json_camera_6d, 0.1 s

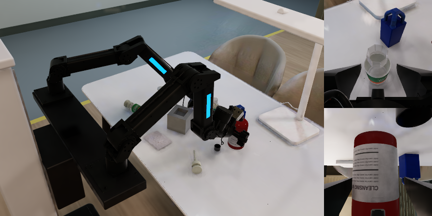R 311 94 1264, 69 7 73, -63 -45 63, 81. L 240 2 1438, 78 56 30, -9 56 -82, 66. Camera 871, 0 -82 -57
{"right": {"position": [0.311, 0.094, 1.264], "rotation": [-0.368, 0.891, 0.267, -0.628, -0.450, 0.635], "gripper": 0.081}, "left": {"position": [0.240, 0.002, 1.438], "rotation": [0.625, -0.611, -0.486, -0.088, 0.564, -0.821], "gripper": 0.066}}

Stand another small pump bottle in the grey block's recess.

{"right": {"position": [0.283, 0.080, 1.229], "rotation": [-0.359, 0.891, 0.279, -0.627, -0.451, 0.635], "gripper": 0.084}, "left": {"position": [0.223, -0.037, 1.415], "rotation": [0.625, -0.600, -0.499, -0.103, 0.570, -0.815], "gripper": 0.066}}
